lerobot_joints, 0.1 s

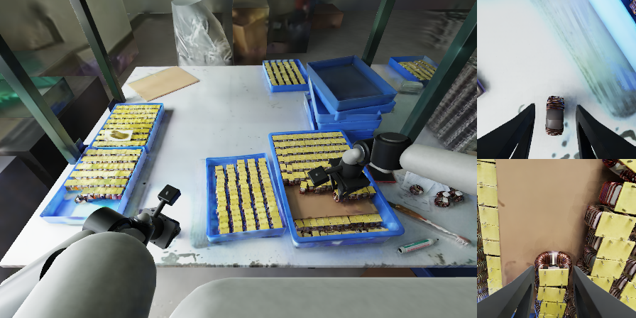R joints -33 54 -50 -105 -30 24 -72, 483 -220 86, 0 0 -100, 98 22 0, 34. L joints 29 71 6 -135 47 45 -2, 393 261 38, 46 -23 -86, -46 -89 -1, 37. Torso joints 643. Base. Camera 64 64 643, 71 1 -71, 0 -100 -1
{"right_j1.pos": -32.5, "right_j2.pos": 53.5, "right_j3.pos": -50.2, "right_j4.pos": -105.4, "right_j5.pos": -30.0, "right_j6.pos": 23.6, "right_j7.pos": -71.6, "right_grip.pos": 37, "left_j1.pos": 28.7, "left_j2.pos": 70.9, "left_j3.pos": 6.1, "left_j4.pos": -134.8, "left_j5.pos": 46.7, "left_j6.pos": 44.6, "left_j7.pos": -2.2, "left_grip.pos": 41, "t1.pos": 642.5, "forward.pos": 0.0, "left.pos": 0.0, "turn_left.pos": 0.0}

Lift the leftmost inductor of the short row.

{"right_j1.pos": -32.5, "right_j2.pos": 53.5, "right_j3.pos": -50.2, "right_j4.pos": -105.3, "right_j5.pos": -30.1, "right_j6.pos": 23.4, "right_j7.pos": -71.6, "right_grip.pos": 25, "left_j1.pos": 30.4, "left_j2.pos": 73.3, "left_j3.pos": 11.5, "left_j4.pos": -137.2, "left_j5.pos": 53.8, "left_j6.pos": 45.4, "left_j7.pos": -1.4, "left_grip.pos": 42, "t1.pos": 642.5, "forward.pos": -0.1, "left.pos": -0.1, "turn_left.pos": 0.0}
